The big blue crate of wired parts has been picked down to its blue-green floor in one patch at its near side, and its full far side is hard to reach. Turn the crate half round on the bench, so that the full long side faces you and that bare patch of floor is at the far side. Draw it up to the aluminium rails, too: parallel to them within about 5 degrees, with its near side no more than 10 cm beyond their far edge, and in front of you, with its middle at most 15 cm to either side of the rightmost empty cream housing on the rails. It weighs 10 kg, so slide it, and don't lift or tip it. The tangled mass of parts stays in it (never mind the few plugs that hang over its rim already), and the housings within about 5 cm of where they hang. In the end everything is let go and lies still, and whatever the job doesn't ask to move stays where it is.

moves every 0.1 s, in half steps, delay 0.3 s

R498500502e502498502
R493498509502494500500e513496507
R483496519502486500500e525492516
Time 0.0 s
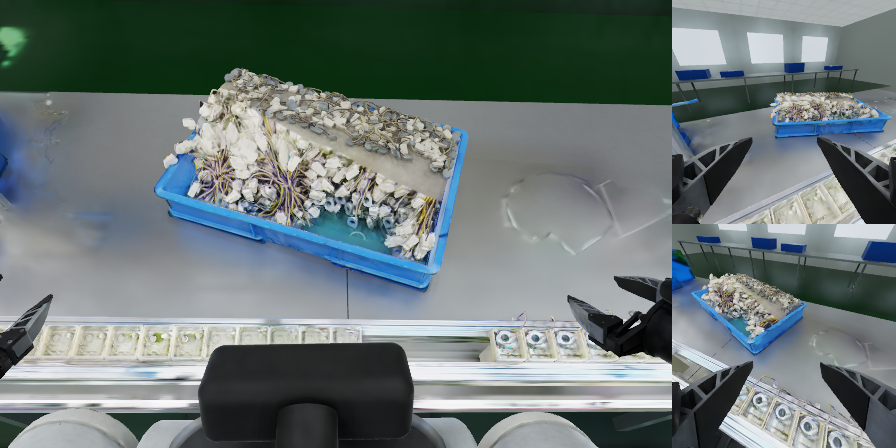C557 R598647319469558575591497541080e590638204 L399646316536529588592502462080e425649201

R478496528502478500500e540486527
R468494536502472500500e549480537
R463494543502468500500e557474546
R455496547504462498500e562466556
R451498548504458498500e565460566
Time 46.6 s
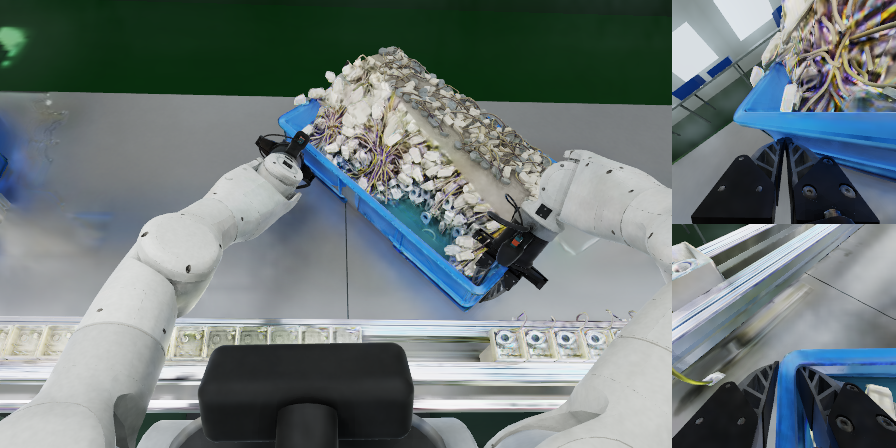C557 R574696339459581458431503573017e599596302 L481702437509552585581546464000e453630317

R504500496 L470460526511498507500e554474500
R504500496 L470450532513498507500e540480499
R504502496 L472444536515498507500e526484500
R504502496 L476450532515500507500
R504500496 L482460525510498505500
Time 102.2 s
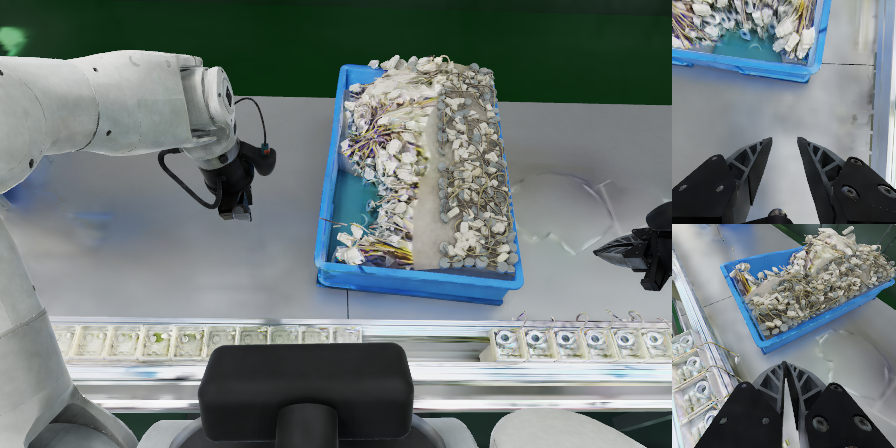C557 R614663343450579536555496583000e619594247 L467668365517599500505500400031e432559304

R448512534500476502500e500530550
R454508531498476498500e496520552
R462506527498476494500e494510553
R468502524497476492500e494500551
R478486532499478488500e492488551
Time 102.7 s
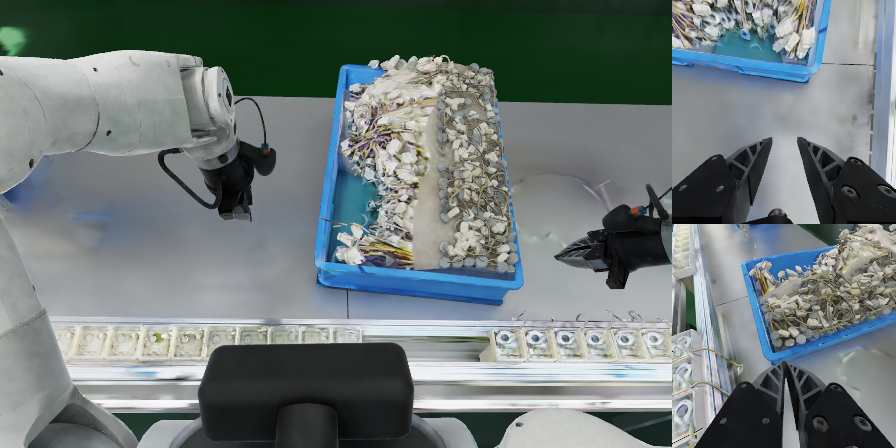C557 R602672347441578521537502593000e620604258 L467668365517599500505500400031e432559304

R487470537503480486500e491480547
R494464534505480486500e491478541
R502466528503484484500e490476535
R506470524501486484500e490476531
R510468521501488486500e490476527
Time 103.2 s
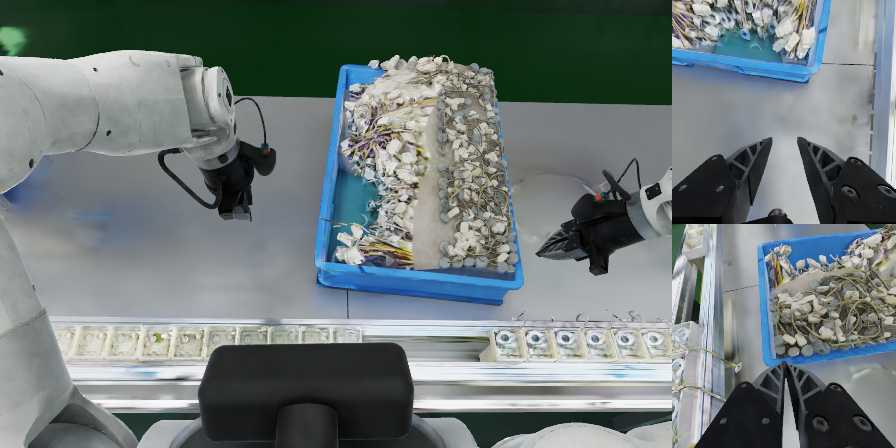C557 R598672350448585506518504598000e618603269 L467668365517599500505500400031e432559304

R513472517501492486500e492476523
R513476513501494488500e493478517
R511476513501494490500e493482513
R509480509501496492500e495488510
R504488506e496492506
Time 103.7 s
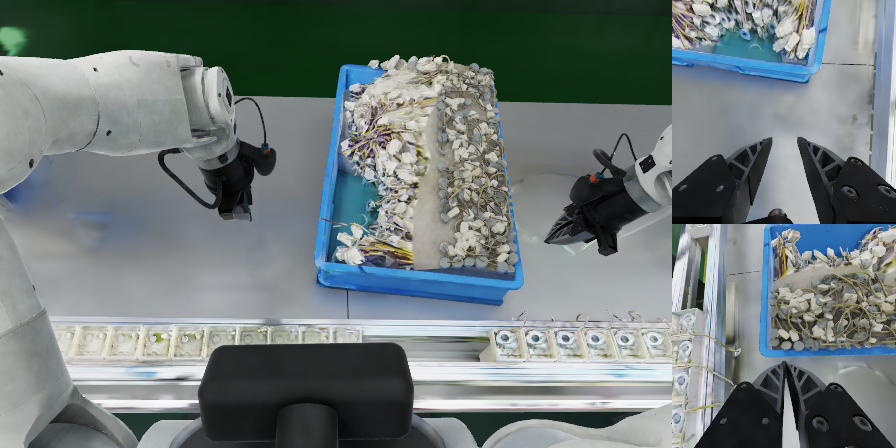C557 R601668353458591501510504599000e616598275 L467668365517599500505500400031e432559304

R500496502e498496502
hold
hold
hold
hold
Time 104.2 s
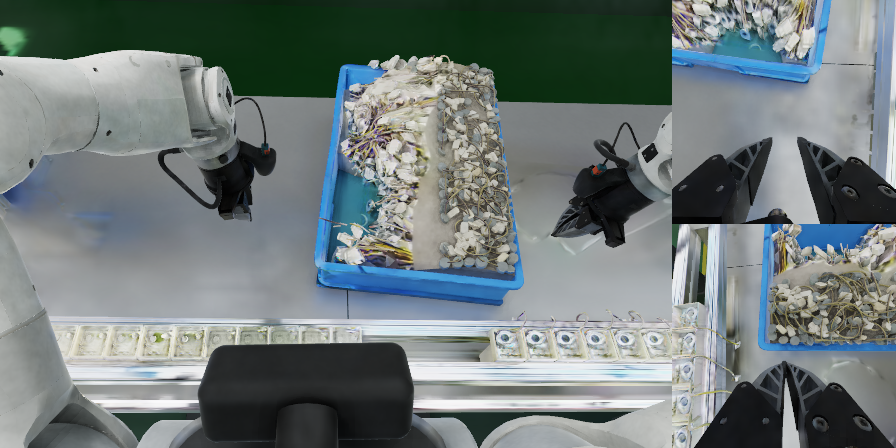C557 R603665354463593500508503600000e615596277 L467668365517599500505500400031e432559304

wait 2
R500502500498498500500 L510500497
R502506500 L520502495500502502500
R508520501494498500500 L555508484
R510532501490496503500 L586514474500506502500
R512542501488494503500 L610520464498510502500
R514548503488494503500 L616522464498508504500
R512552501488496501500e473502550 L620522464498508504500
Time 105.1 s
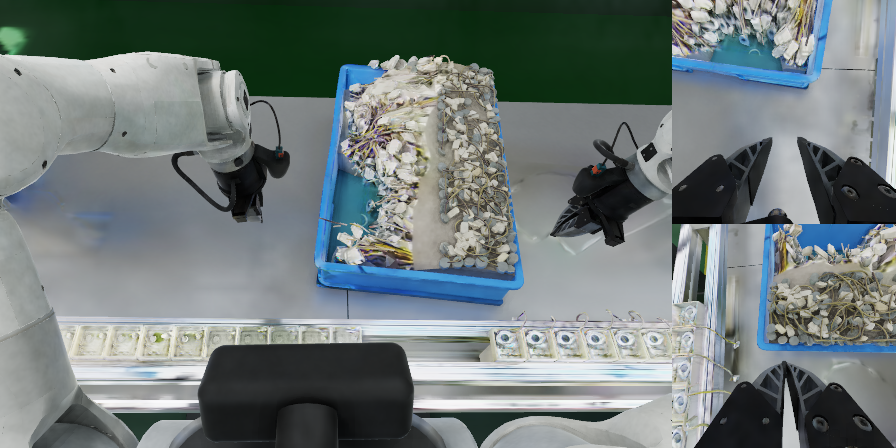C557 R603668355461592497506506600000e613596281 L477669363515599501503501400031e438559305

R510552497490496499500e475502544 L622520465498508502500
R506546502498494496500 L622522469500508502500
R500546502 L622524469500508504500e593526506
R498550496496498500500 L622526471500508504500e595536505
R496550498494496500500 L621526477500508504500
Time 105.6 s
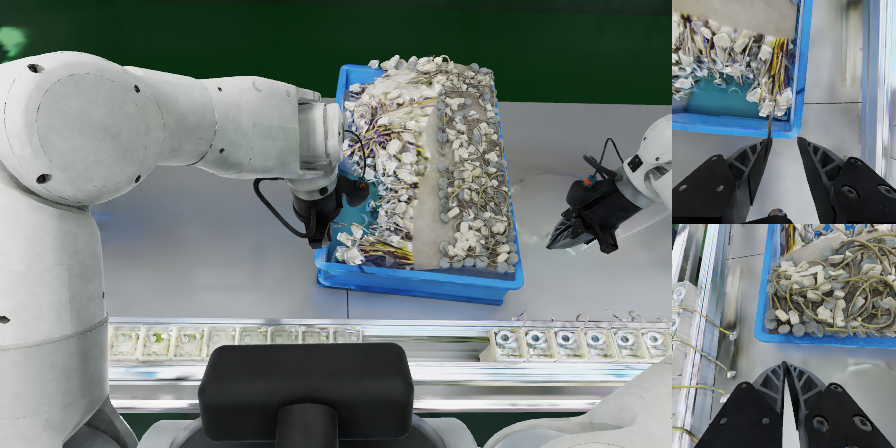C557 R606678356460591489502512599000e609597290 L504674355512599500497500400031e454562309

R494544504490496503500 L613526482500504504500
R490540507486496507500 L605526483500504504500
R492530507488496505500 L569518489e537552509
R494524500492496503500 L540510495e509540513
R496512500 L518504497
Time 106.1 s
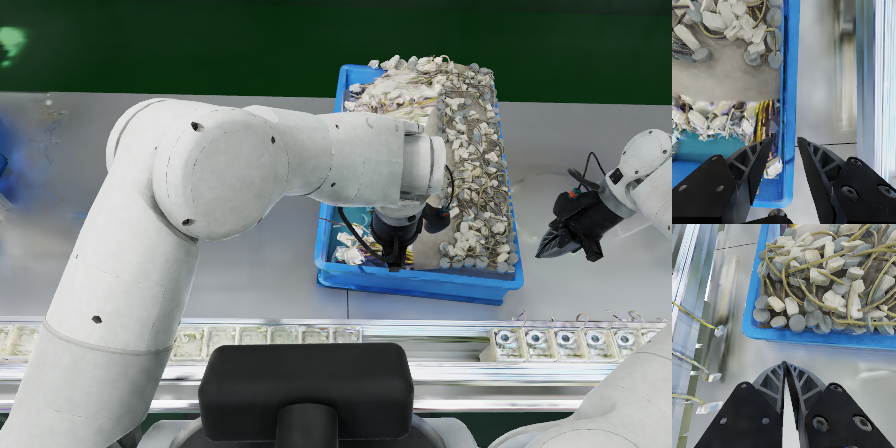C557 R605688357458590485499516599000e604602297 L533680349507600500492500400031e475571309

R502504498 L508502497
hold
hold
hold
hold
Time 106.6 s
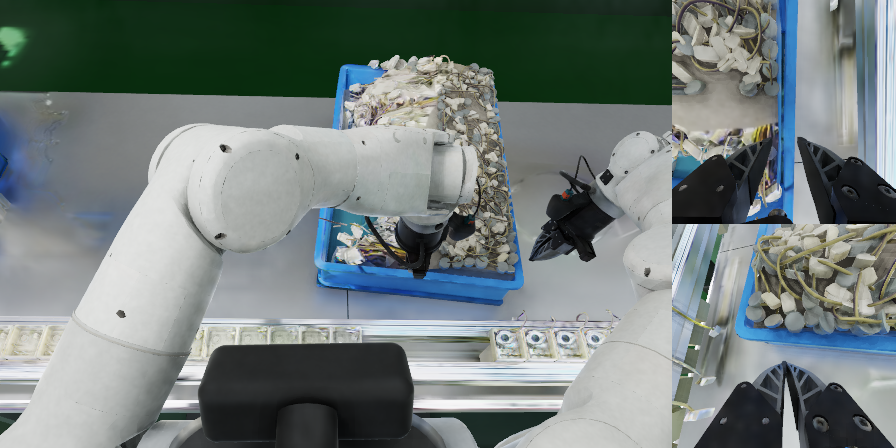C557 R604692357457588480497520598000e598607303 L541682348507600500491501400031e479578311

hold
hold
R496504500 L500506498
R492506501 L500512498
R480512499 L500524498500500502500
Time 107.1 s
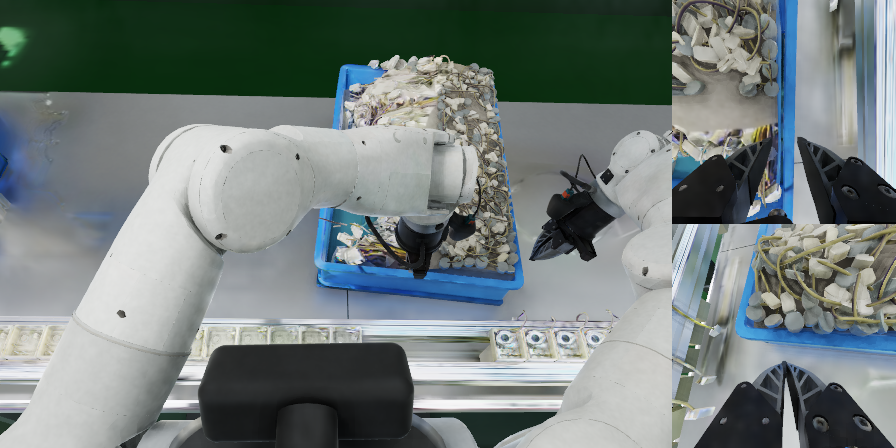C557 R604692357457588480496520598000e598607303 L541682348507600500491500400031e480579311

R474516496 L500534496
R472518494 L502538498e493538517
R474518494 L502538500e491540517
R480514495 L506530496496500498482
R486510495e496486504 L502522498498500500482
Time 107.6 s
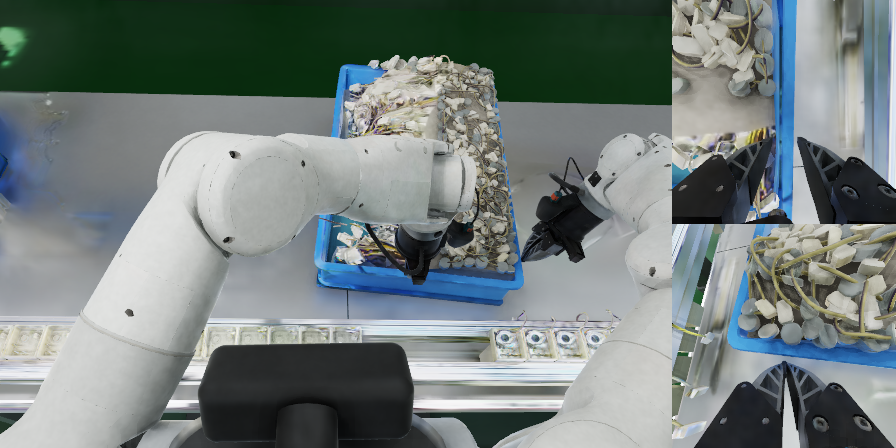C557 R599694357457588480496520598000e598606303 L541687348506600500490501400031e480582311

R492508497e494488506 L502514502500500500490
R492502501 L500508502
R494500502 L500504502e488510507
Le488508507
L504500498
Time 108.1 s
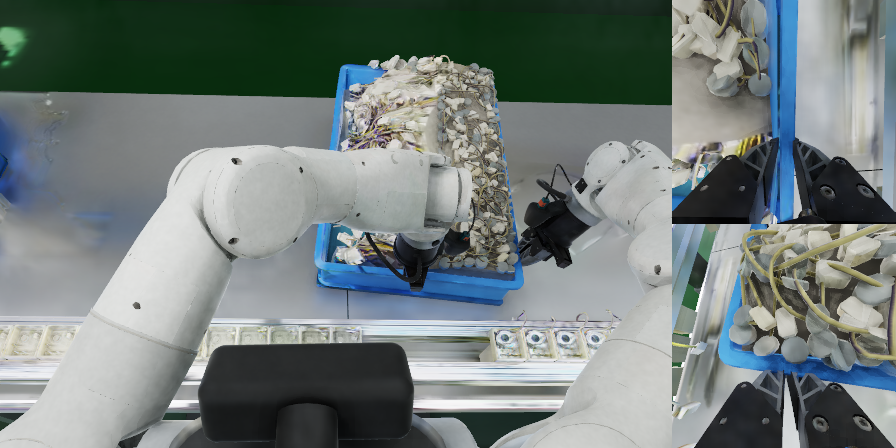C557 R595697357457588480496520598000e598604303 L541693347506600499491499400014e480588313

hold
hold
hold
hold
R498500496 L502498502
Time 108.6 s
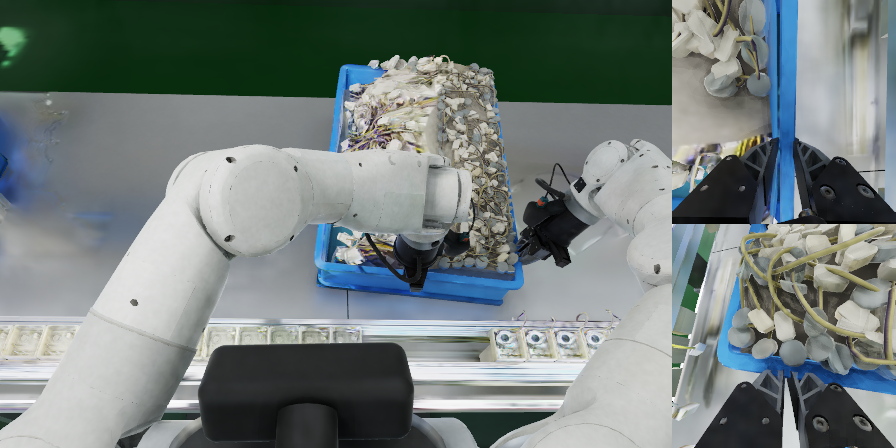C557 R595697357457588480496520598000e598604303 L541693347506600499490499400014e479589314

R492502497 L504498502
R492500501500502498500 L504500494
R492498503 L503502484
R484496501 L497504482
R478496500 L491502487e479500510
R466494496498502504500 L483502487498502498500e475496510
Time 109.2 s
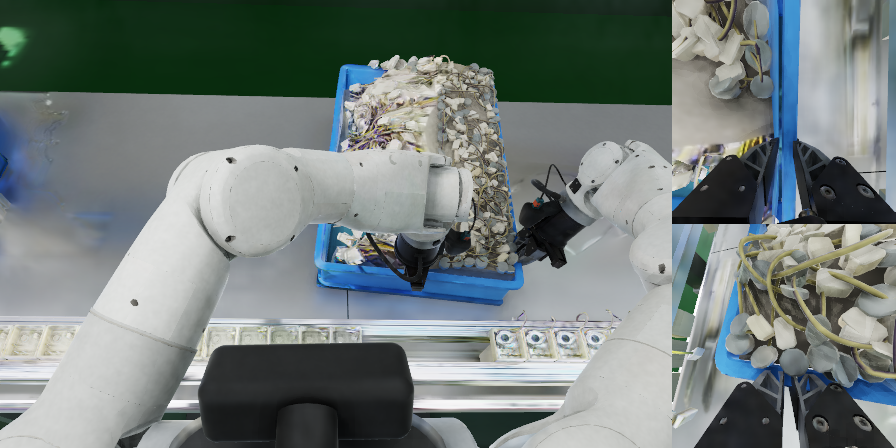C557 R594698356458588480497521598000e599603303 L542693347506600499491500400014e478589314

R456494495496502506500 L481504483498504498500
R447494492499500508500 L473504482498506502500
R449494494499500508500e498478500 L477504482496506502500
R425496491499502508500e500472498 L473506480494504502500
R429490493499500508500 L472508478494504502500
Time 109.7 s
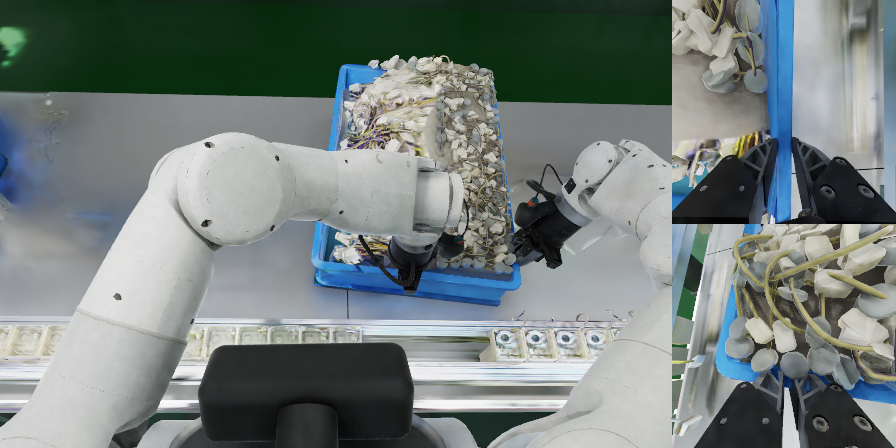C557 R593697356459589480500522598000e600600302 L538693347507600502488503401015e474587316

R395492489499500512500e502470496 L468508476496504502500
R399482493501498516500e498472498 L468508474494506502500
R387484490499498516500e500474496 L470508472494506504500
R500500500500500500500 L500500500500500500500
R500500500500500500500 L500500500500500500500
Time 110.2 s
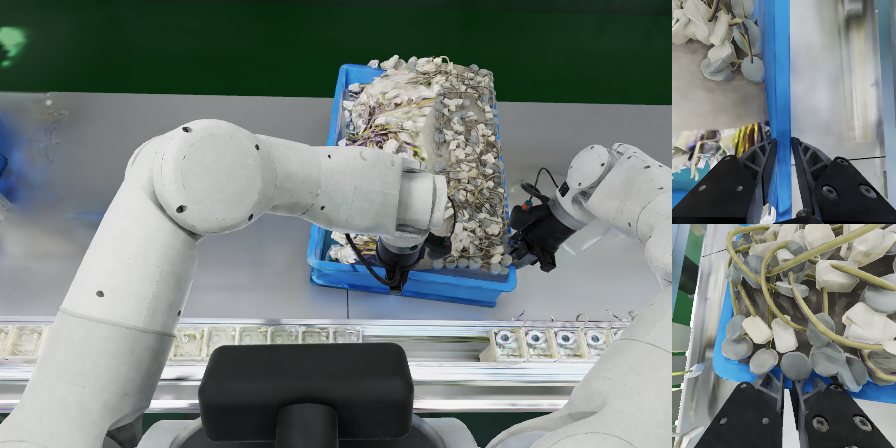C557 R590699355460590481505522597000e600599302 L534693347508600502486504401016e470585317

R520494503 L508500499
R522498504 L508502497
R506502498 L504502498
R504502498
hold
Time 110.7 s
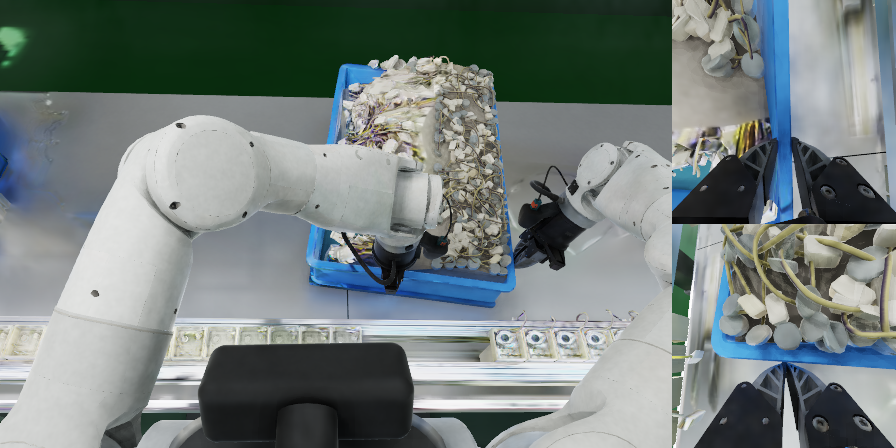C557 R595698355462591482506522597000e600599302 L533692347508600503484504401014e469584317

hold
R496498498 L512502499
R486498497 L522504500
R480496497500498502500 L524504502
R478494500 L520504505498498500500
R484496501 L510504505
R486496503500498504500 L502504498
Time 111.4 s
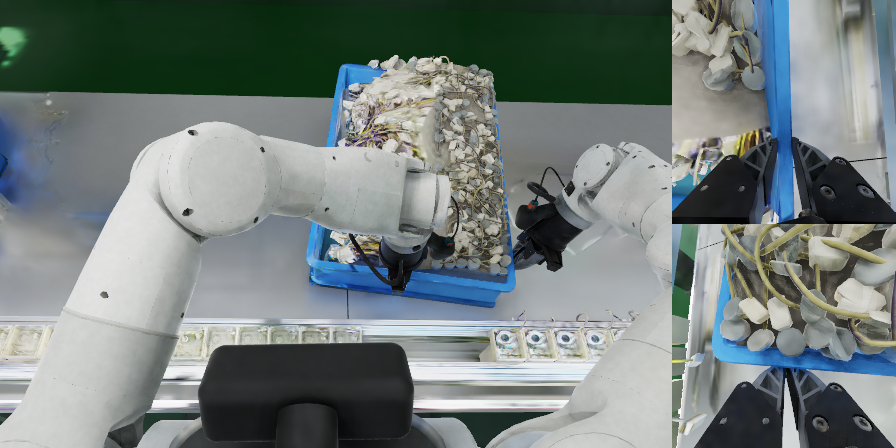C557 R593698355462591481505522597000e600598301 L537693347509600502484504401014e472585316

R486496505 L499504488500498502500
R480496505500498504500 L497504484
R474496504500498506500 L493502486498500502500
R468498498 L483502485496502502500
R458496495500502506500 L477502484e478498508
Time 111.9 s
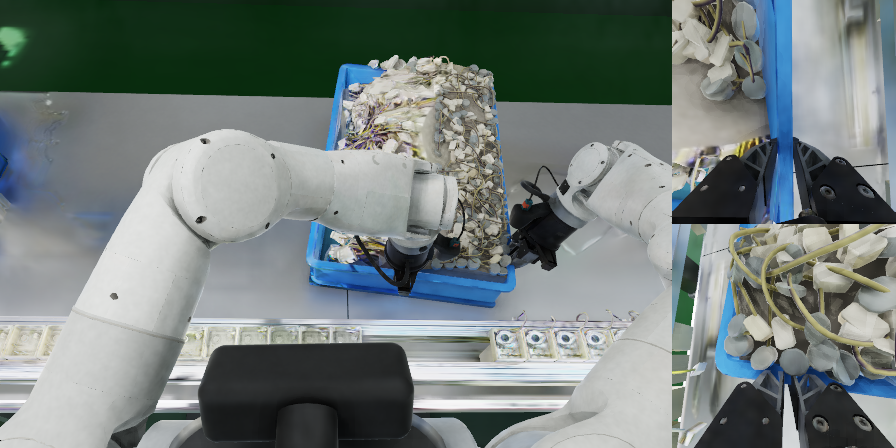C557 R590698355461590481504522597000e600598301 L538694347508600502486503401014e473587316

R447494492499500510500 L473504482496504502500e476498508
R447494494499498510500 L479506479494504502500
R446494496499500510500 L479506479494504502500
R421494494499500512500e494484502 L472506478494504502500
R425492493499498512500 L468506476494504502500
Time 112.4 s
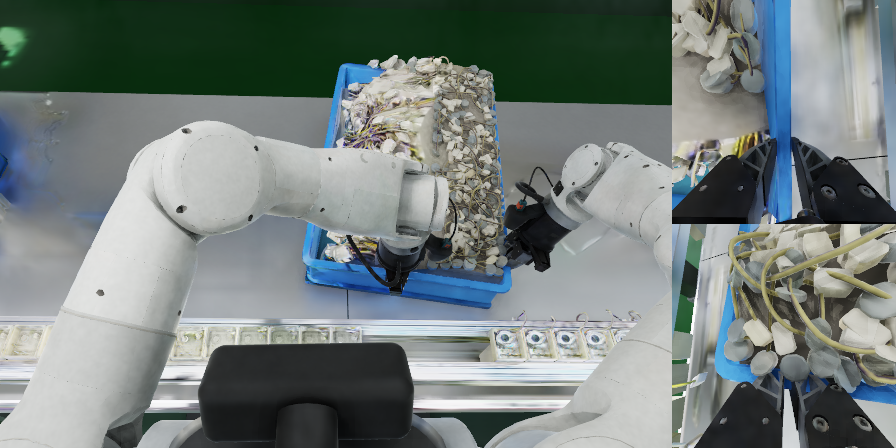C557 R588698354461590481505522597000e600597301 L534693347508600503484504401015e470586317

R432488497501498512500 L474506476494506502500
R434488499501500512500 L476506476494506502500
R414486500501500514500 L476506476494504502500
R424486497501498514500 L472506474492504503500
R378482499501500520500e498486500 L468506474492504505500
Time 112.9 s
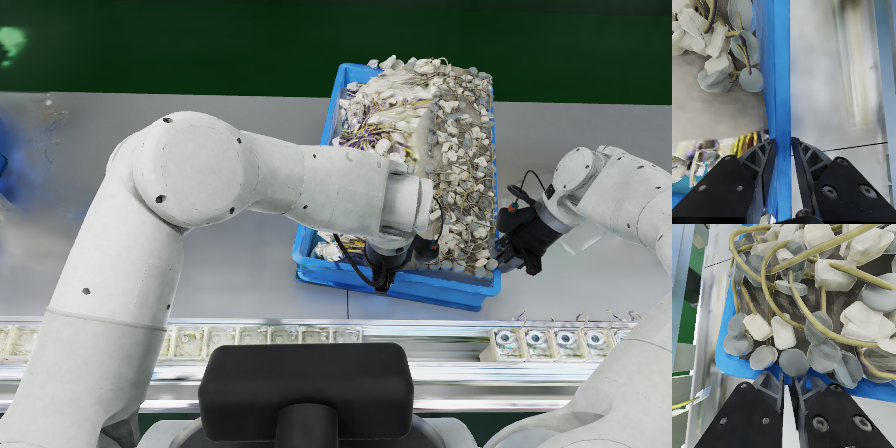C557 R583698352460589480507525597000e600595301 L529693347507600503481504402016e466584318

R391480494501498518500e498486500 L466508472492504505500
R403482493501496518500 L462510467490506505500
R347478495502496526500e496486502 L466508470490504507500
R399478493501494518500 L442512452487506509500e476484500
R355474496502494526500e492488505 L460510469490502507500
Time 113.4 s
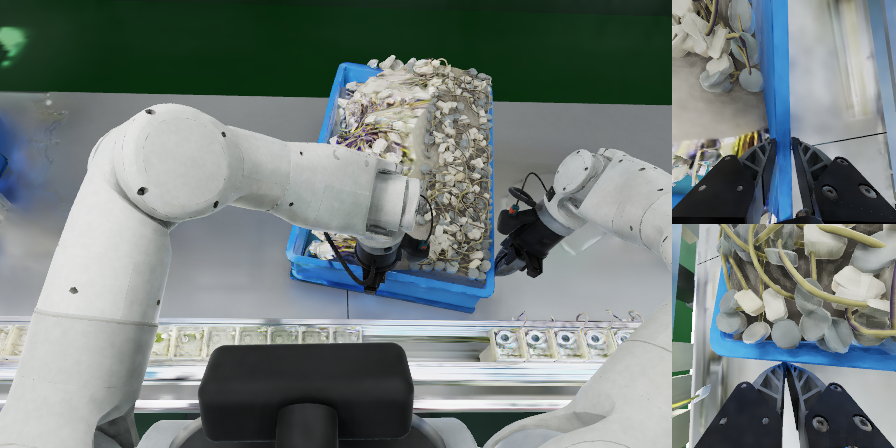C557 R579699351459589482512525596000e601595300 L527693349509600504479506402014e462582318

R414480496501494516500 L463514458489502509500e490492499
R500500500500500500500 L500500500500500500500
R500500500500500500500 L500500500500500500500
R500500506
R482496501 L500498504
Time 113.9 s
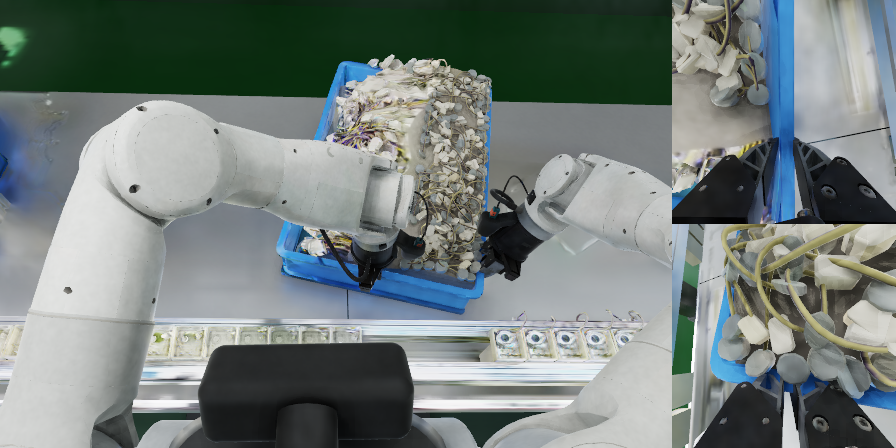C557 R575699350458589482512526596000e601594299 L524692348509600503476505403015e461581318

hold
hold
hold
R500492500 L490502507
R498484498500498504500 L477506512498500502500
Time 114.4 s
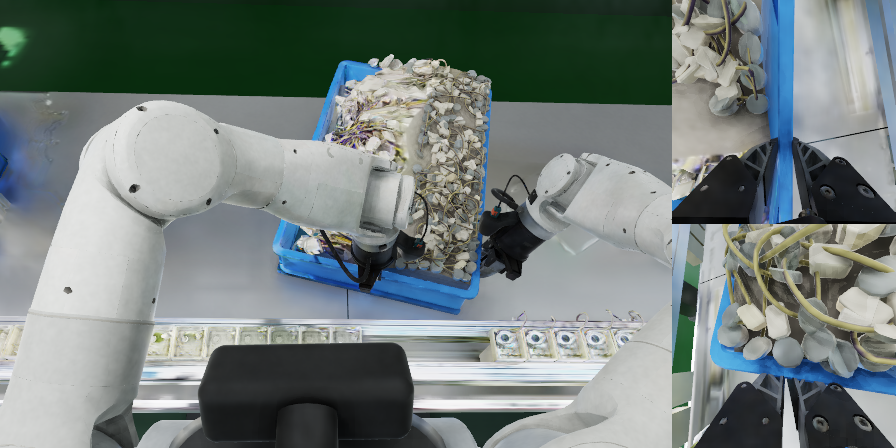C557 R575699350457589482512526596000e601594299 L524692348509600503476505403014e461581318

R494486500 L478506500
R490492503502500504500 L491504487
R482494503 L495504480498500502500
R480494501500500504500 L493504482
R472494498 L483504481494502502500
R464494497500500506500 L474504478494504502500
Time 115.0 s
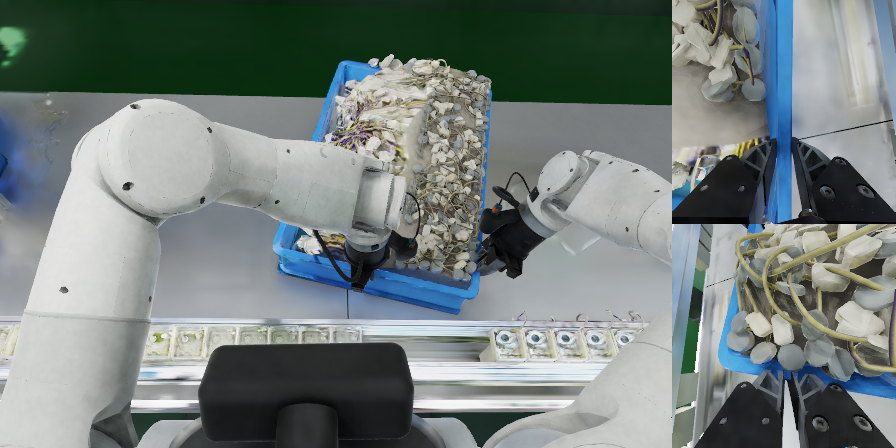C557 R574697350455588482511525596000e602594299 L521693348509600503476505403014e459581318

R454494495501500508500 L468506474494504504500
R460492497501500508500 L476508476494502504500
R458490497501500508500 L474510476492502505500
R452490497501502508500 L470512474492504505500
R443488494501502510500 L464512472492506505500
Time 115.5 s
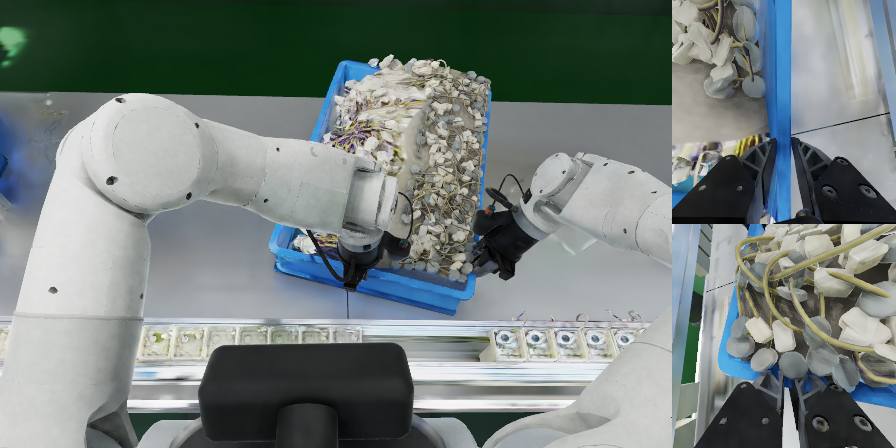C557 R571698349455587482512526596000e602593298 L518693348509600504474506404016e457580318

R442486496501500510500 L464512470492506505500
R446486498503500510500 L470510470490504505500
R448486500503500510500 L470510470490504505500
R438484500503502512500 L468510468490506505500
R436486499503502512500 L462510469490506505500
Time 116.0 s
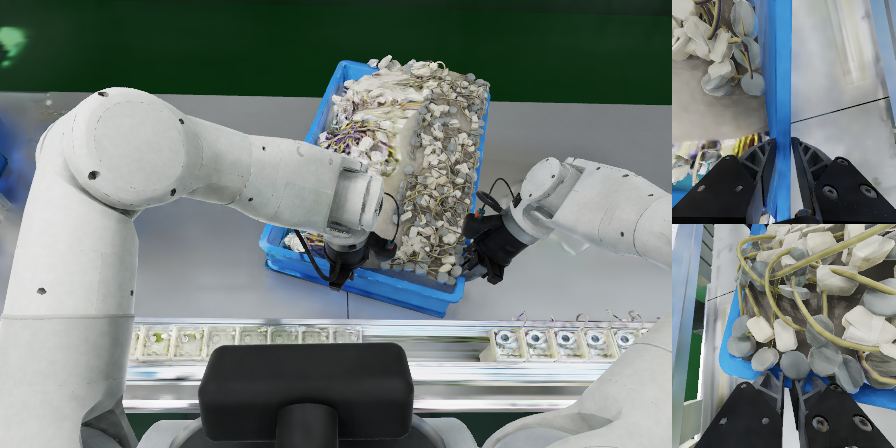C557 R565698347454587482514527595000e602593298 L512693348508600504472506404016e453578317

R398480501505504516500 L456510469490504507507
R425484493501500514500 L447512462488504507500e486486495
R377478497503502520500 L449512465489502509500
R409482488501498514500 L426516449485506511500e479480491
R355474490504500522500 L421516453487504511500e477478492
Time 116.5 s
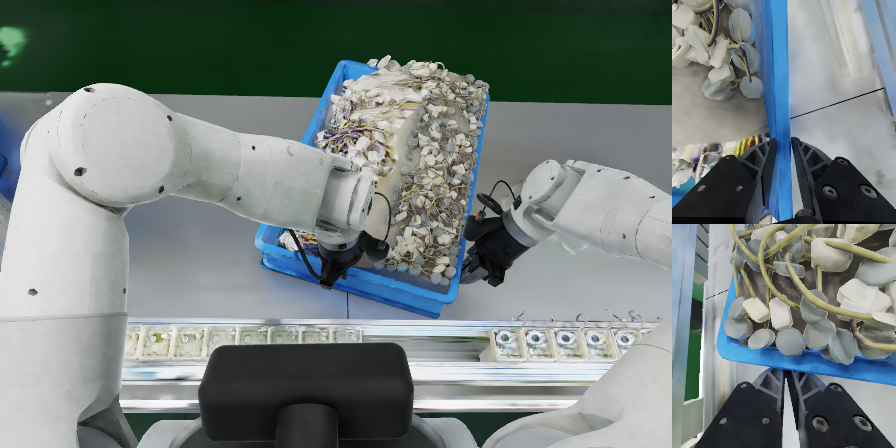C557 R562698347453587484518527594000e603592297 L511692350510599505467508406015e451577317

R500500500500500500500 L500500500500500500500
R500500500500500500500 L500500500500500500500
R516500497 L503498512
R518502501 L511496509
R502500500
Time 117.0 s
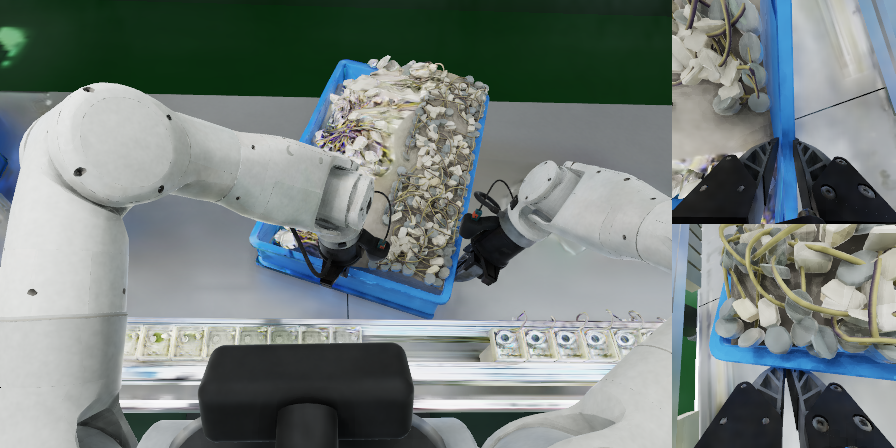C557 R564698347454587484519527594000e603592297 L510692350510599504465508407014e451577317

hold
R492496497 L498502496
R479492493500498502500 L490506495498498502500
R474490494 L484508495
R480492499500498504500 L485508485496498502500
R484492503 L488508477494498502500
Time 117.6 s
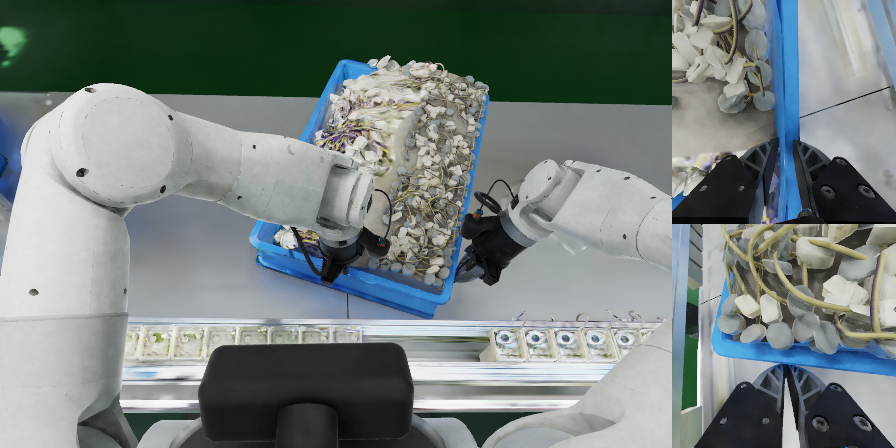C557 R564698347455588484519527594000e603592297 L511692350511599505466509407014e451577317

R484494503502498504500 L488508477494500504500
R482496503502498506500 L486508479496500504500
R472496500 L478508477494500504500
R466496496498500504500 L468508474492502505500
R460494495500500506500 L464510472492502507500
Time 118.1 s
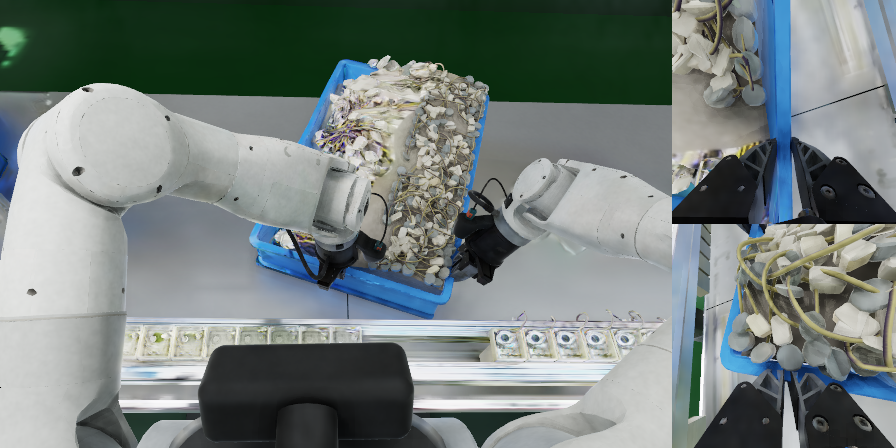C557 R561697347453587484518527595000e603592297 L509693349510599504467507406015e451577317

R452492495501500508500 L462512471490502507500
R450490496501500508500 L462512469490504507500
R446488496501500510500 L458514467490504507500
R444486496501500510500 L459514465488504507500
R454486499503500508500 L468512466488504507500
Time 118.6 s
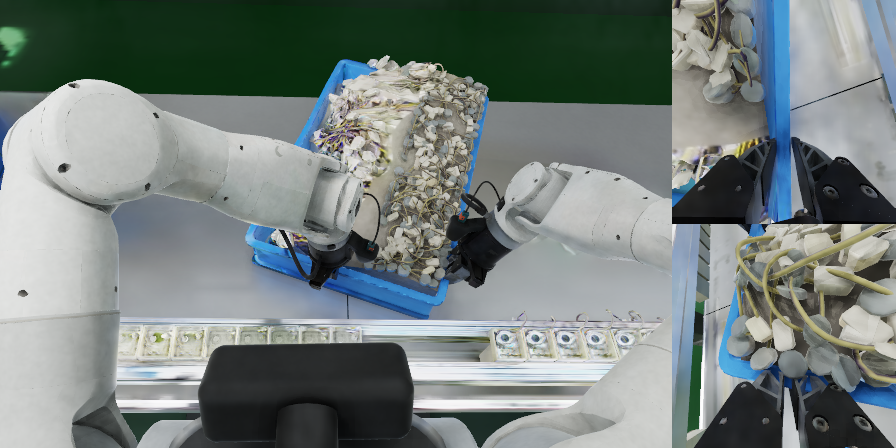C557 R557698346452586484519528594000e603592297 L505693349509599505465508407017e448575317

R454486499503498510500 L466512466488504507500
R448484500503500510500 L464512466488504505500
R444486498503502510500 L460514467488504505500
R442484498503500512500 L458514467488504507500
R426482503503502512500 L456514467490504507500
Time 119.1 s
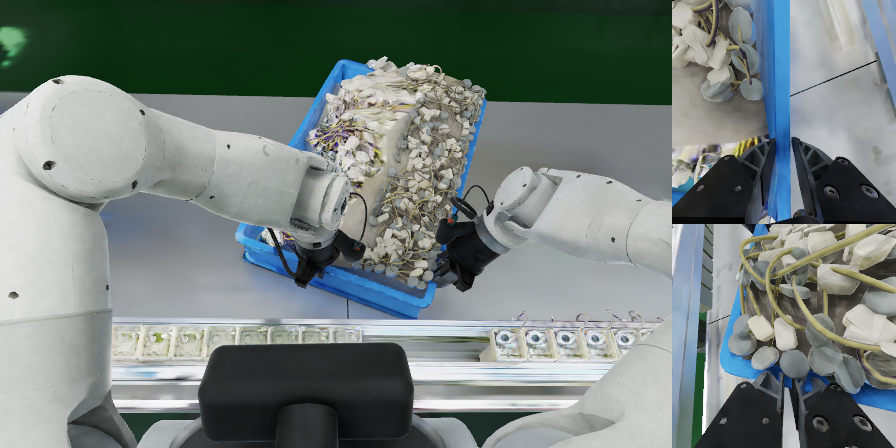C557 R551698344450585484521529593000e603592297 L499693349508600503462506408017e446574316

R429484495501502510500 L451514465490504507500
R442484498503500508500 L447514454488508507500e487486493
R444484498503500508500 L449512461488504507500e491486493
R450488502502502506500 L457512465488504507500
R450488502502502506500 L459512465490506507500
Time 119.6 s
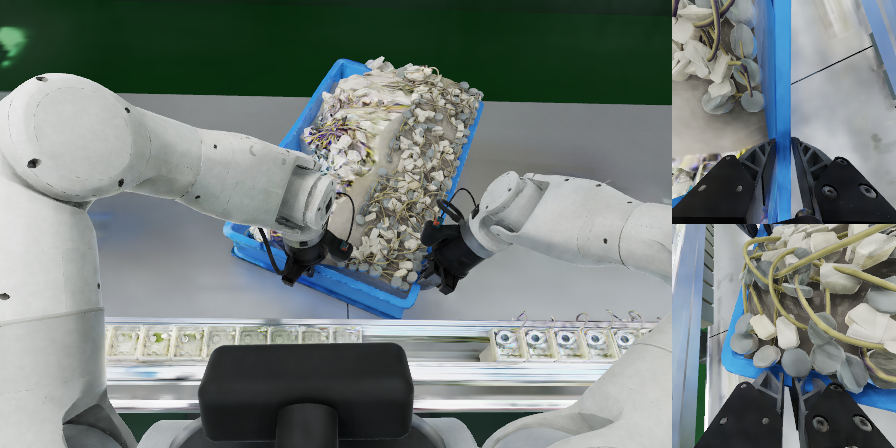C557 R542698342447584486522530593000e602592298 L493693349508600503459506409017e443573315

R446484500503502508500 L457514465490506507500
R446484500503502508500 L443518458488508507500
R456484499503500508500 L445518454486506507500e484494495
R456484499501498508500 L435520456487504509500e481494493
R450484498501500508500 L433518467491502509500
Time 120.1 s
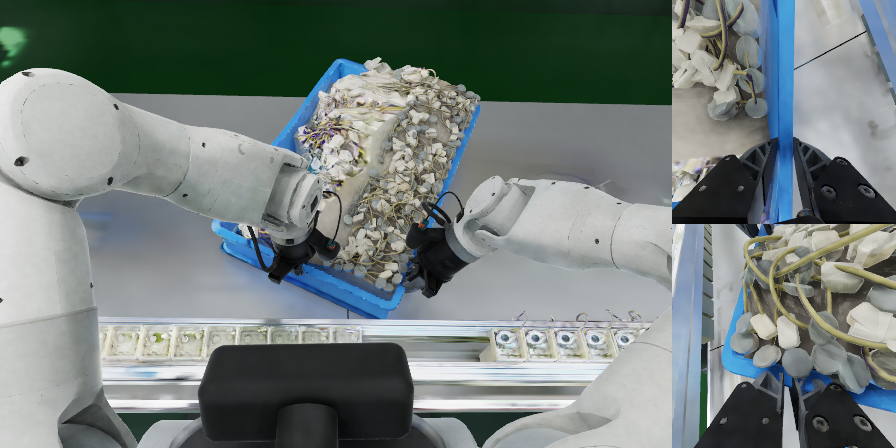C557 R536698341447584488526530592000e601592299 L490692350508600503455506411015e441571314

R456490499 L446516468491502509500
R450488500502502506500 L425522455487506511500e479494493
R456486501502500506500 L441518464489500511500
R468490502502502504500 L457516465489502509500
R460490503 L441522454487504511500
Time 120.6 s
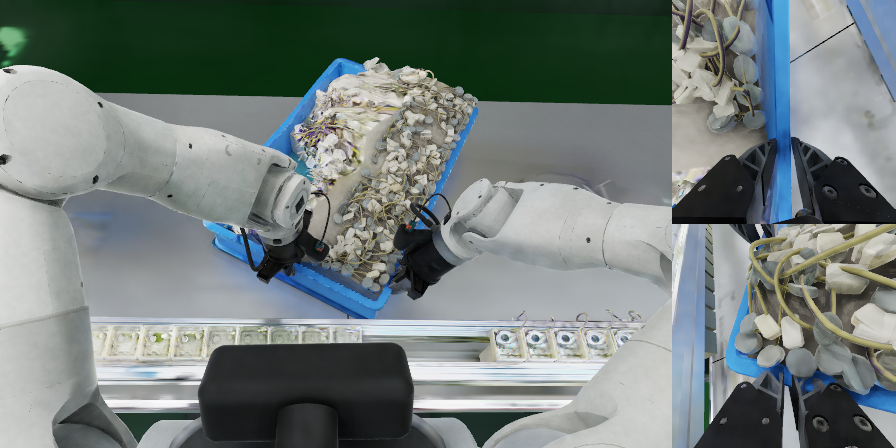C557 R528697340445582488527531591000e600593300 L484692350508600503451507413017e439570313

R452488501502502506500 L443518464491502509500
R452488503502502506500 L449518463490504507500
R464488505 L461516465488502507500
R460488507502500506500 L461516465488502507500
R456488507502502506500 L458516467488504507500
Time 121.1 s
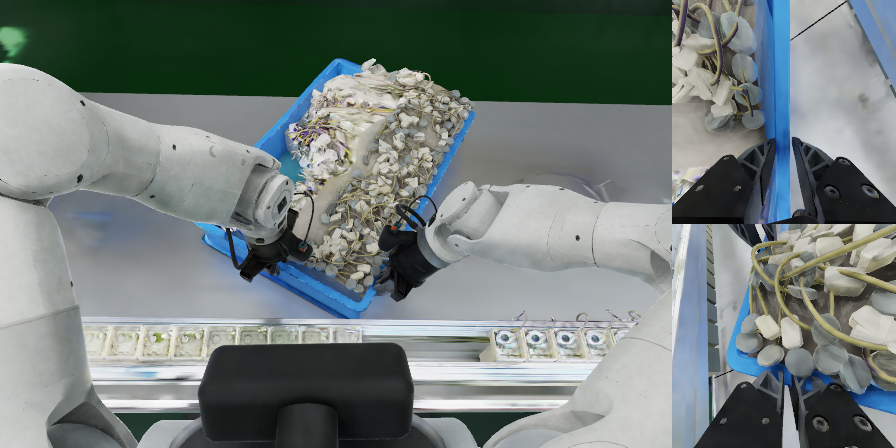C557 R523698339444582489530532590000e599593302 L479693350507600503449507414018e436569312

R448486508504502506500 L452516467488504507500
R448484508504502506500 L452514467488504507500
R459482509504502506500e496508504 L460514469490502507500
R461482511505502508500e496508504 L456514471490502507500
R459484509505502508500 L452512475490504505500
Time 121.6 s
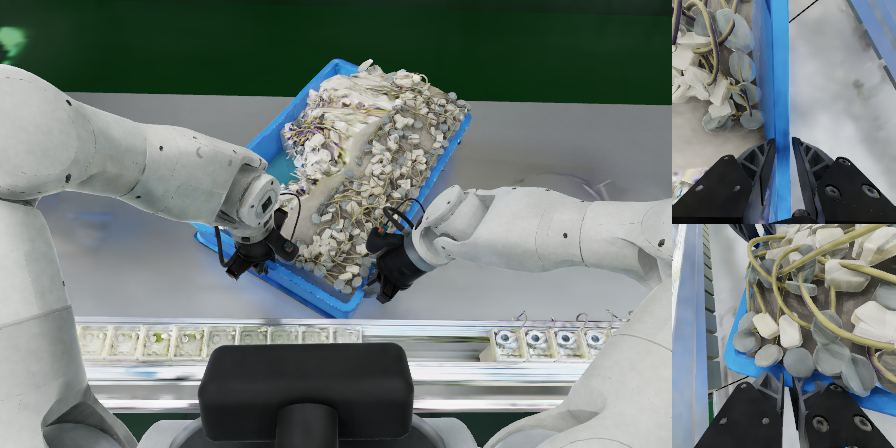C557 R518698339444582490532533589000e597594304 L474693351507600503446506416018e434568311

R453484509504502506500 L444514478490502505500
R451484509504504506500 L440514480490502507500
R463484511504502506500 L451512481490502507500e500498498
R465486511504502506500 L453512481490500507500e500498498
R461488511504502506500 L447512484493502509500
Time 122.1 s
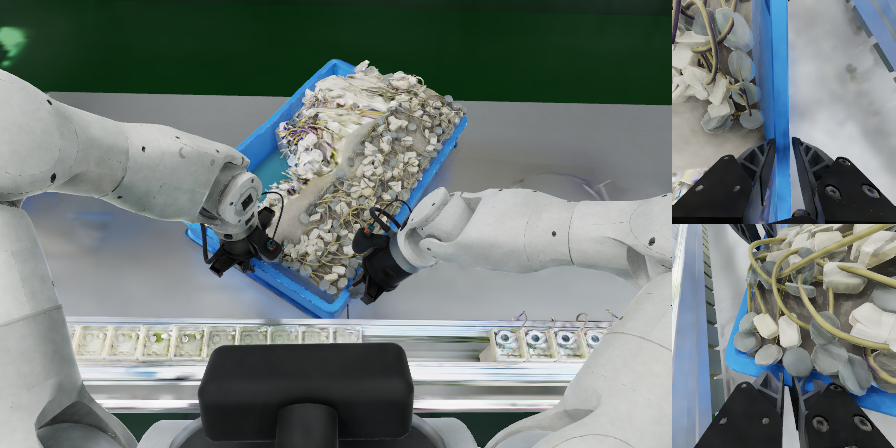C557 R511698338443582491534533588000e595596306 L467693352507600502443506418018e431568310

R453486511504502506500 L441512486493502509500
R453486509504504506500 L439510486492502507500
R465486511504502504500 L451510483492502507500
R467486510504502504500 L451510485492500507500
R459486509504504506500 L429512483491504509500
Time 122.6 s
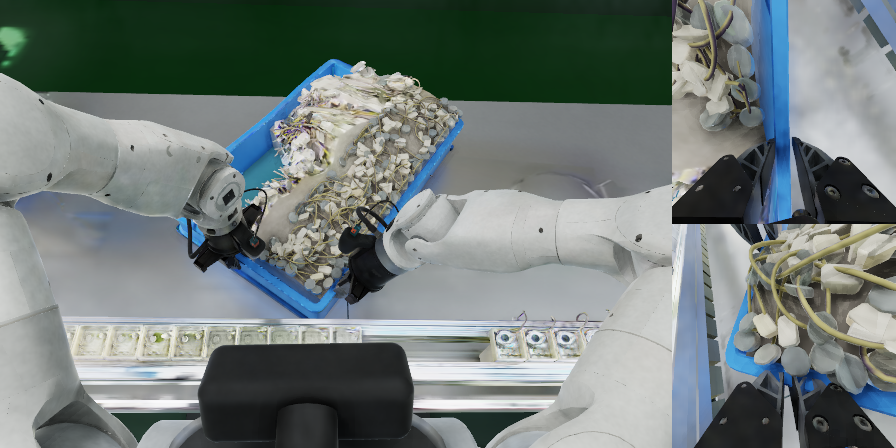C557 R505698338442581493537533587000e593597308 L461693353507600501440505420018e430568309

R453484509504502506500 L423510487493502511500e484500495
R452484507504502506500 L421508492495500508500
R468490508 L439510486493500509500e492500497
R465490509504502506500 L437510488495498510500
R461490511502504504500 L421514486493502513500
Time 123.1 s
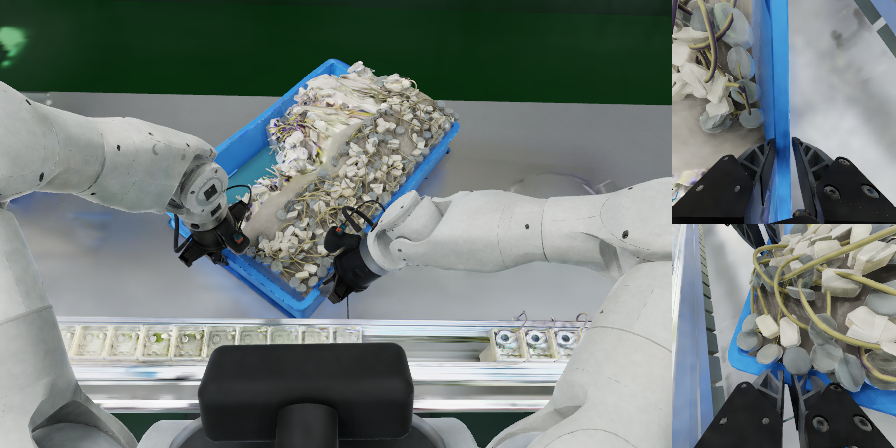C557 R498697338442581496539533586000e590598310 L455694355508600500436505423016e427568309

R449484516504504506500e481508513 L423510493495500510500
R443486514507504508500 L385516492491502515500e480506495
R459482513505502508500 L415512494495498512500
R472494508502502502500 L429512485493500511500
R465492511502504502500 L429510491493502509500
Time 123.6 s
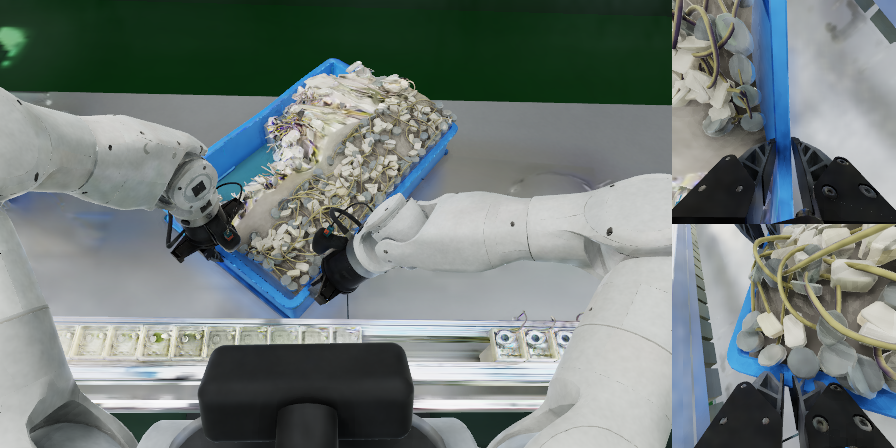C557 R490697339440580498541533585000e586599312 L449693358508600500434505425017e426569309

R461492511504504504500 L427512493495502510500
R459492511504504504500 L415514488493504513500
R463486515504504506500 L427512489495498512500
R463484515504502506500 L391516488491502517500e486508497
R442482524504506506500e467506516 L408510496495500512500
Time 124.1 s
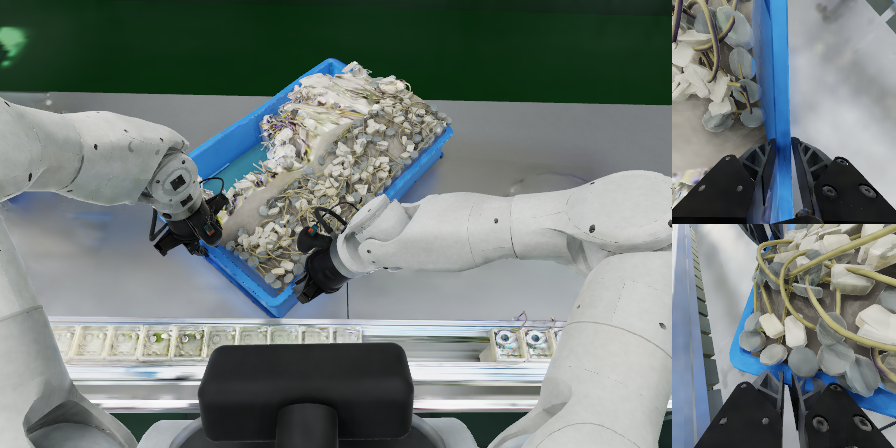C557 R486698339441581499544533583000e583601315 L448693360510599501432507427015e424569308

R433480521507504508500e465508516 L359516496491502519500e478514498
R422478528509506509500e457510521 L374516499493498517500e480514499
R419476522507502510500e455510521 L396514499497494514500
R500500500500500500500 L500500500500500500500
R500500500500500500500 L500500500500500500500
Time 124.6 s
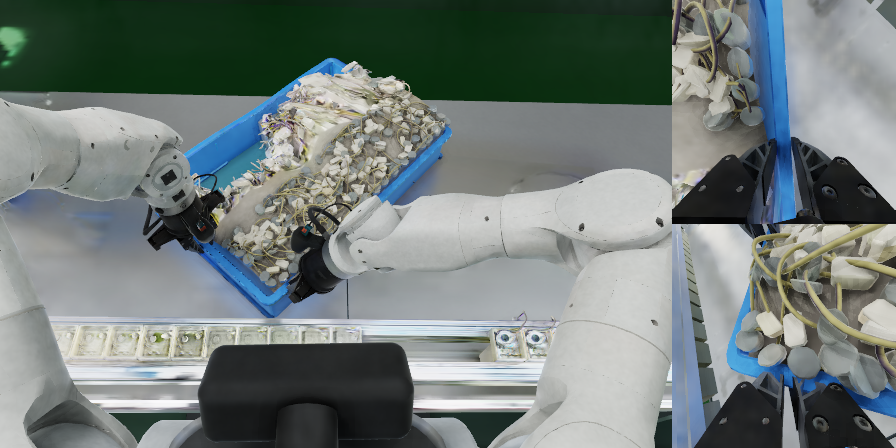C557 R484699340442582501547533582000e581601315 L445693361510599499428507431015e424570309

R509504485 L489504491
R513504491 L493502490
L502500494
L500500494
L498500496
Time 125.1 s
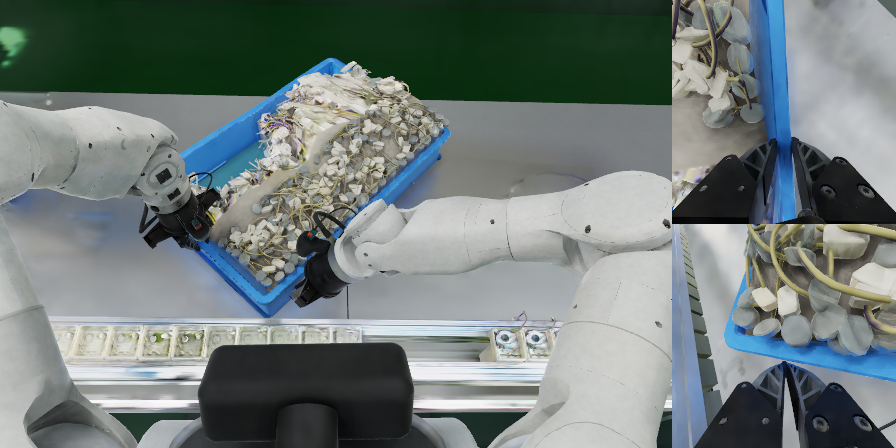C557 R487700337443582499547534581000e583601315 L441693362509600500428506431014e423571309

L498500496
L498500496
hold
R497494508 L490502505
R489486519502500502500 L479502516498498502500
R486484525 L473502522
R487488517502498502500 L474504504500496504500
R493492511 L477508486
R493494509 L479508487498498504500
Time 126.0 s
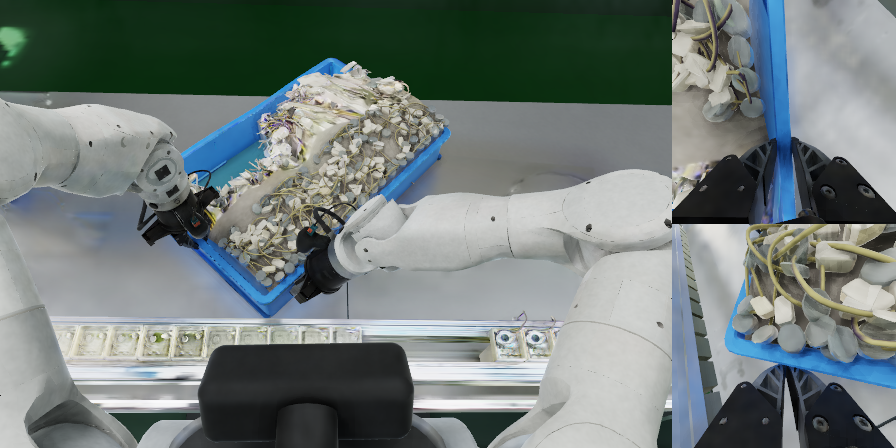C557 R486698340443582499547533582000e582600315 L439693364508600499428505431014e423571309

R491496509502500502500 L475510484494496506500
R489494509504498504500 L469512480494496506500
R481494509 L460512477495498508500
R474496508502502504500 L450514475495498508500
R465494509504502504500 L442514476493498511500
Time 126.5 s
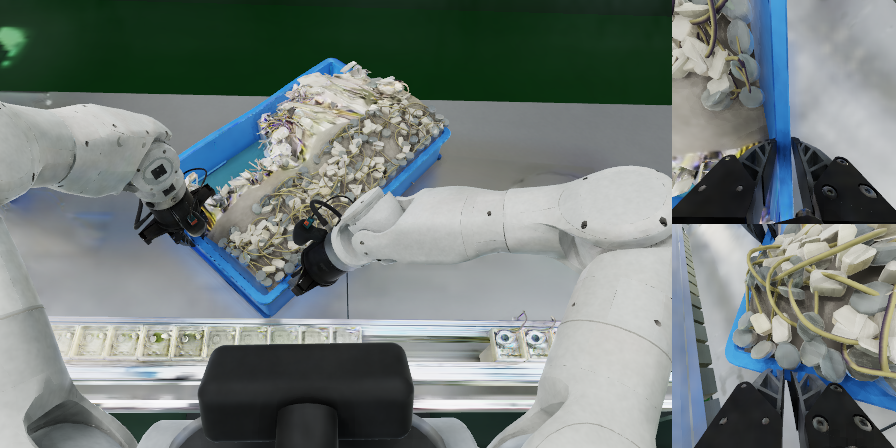C557 R485697342442582500546533583000e581600315 L439693364509600501429507429016e423571309

R457490511506502506500 L434516473493498513500
R465488513504502506500 L438516474493498513500
R465488514505504508500 L440516474491498511500
R461488515507504508500 L426518471489498515500
R465484514507502508500 L436516474491498513500
